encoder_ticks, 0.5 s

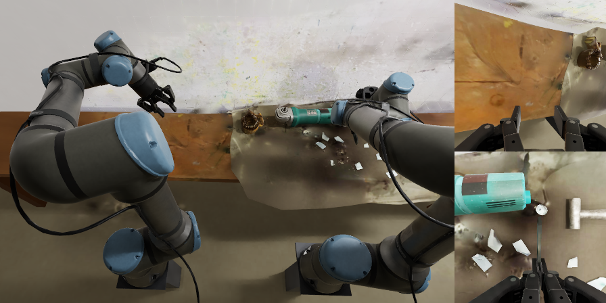R joints -97 -102 -117 -43 92 -8, 513 -488 86, 17 0 -99, 1 -100 0, 5. L joints -68 -95 -102 -87 70 17, 500 254 204, -6 -42 -90, 14 -90 41, 51. Camera -134 1 953, 52 3 -85, 3 -100 -1
945,887,716,1561,3095,1961,5,1271,966,883,1058,2841,2247,51

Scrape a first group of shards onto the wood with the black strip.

944,839,690,1636,3093,1958,0,1271,966,883,1058,2841,2247,50
